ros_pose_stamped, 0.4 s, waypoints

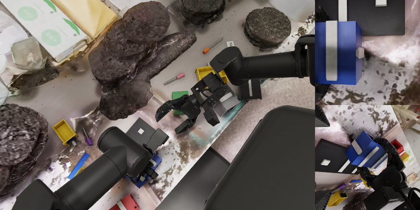R 299 -81 87, 15 86 -50, 66 29 69, 108. L 257 65 15, -2 -1 -100, -100 -9 2, 88. Camera 178 68 946, 22 -23 -95, -72 -69 0
right_pose: {position: {x: 0.2987, y: -0.0807, z: 0.0872}, orientation: {x: -0.344, y: -0.793, z: -0.489, w: 0.117}}
right_gripper: {position: 0.1080}
left_pose: {position: {x: 0.2575, y: 0.0649, z: 0.0155}, orientation: {x: 0.738, y: -0.675, z: -0.004, w: 0.009}}
left_gripper: {position: 0.0885}

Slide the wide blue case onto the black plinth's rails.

right_pose: {position: {x: 0.2985, y: -0.0814, z: 0.0866}, orientation: {x: -0.344, y: -0.796, z: -0.485, w: 0.114}}
right_gripper: {position: 0.1078}
left_pose: {position: {x: 0.2724, y: 0.0684, z: 0.0149}, orientation: {x: 0.741, y: -0.671, z: 0.001, w: 0.002}}
left_gripper: {position: 0.0840}
